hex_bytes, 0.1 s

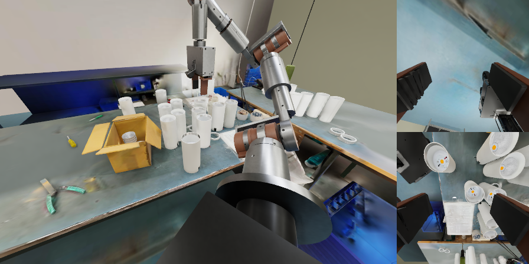R 4 167 549, 0 100 0, -41 0 91, 72. L -675 561 -149, -2 100 0, 58 1 81, 72. Base. Head -54 34. Camera 514, 0 57 82, 100 0 0

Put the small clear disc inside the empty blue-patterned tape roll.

7DE7FA81E7D77E87FA00C800800800800800800004800800800800800
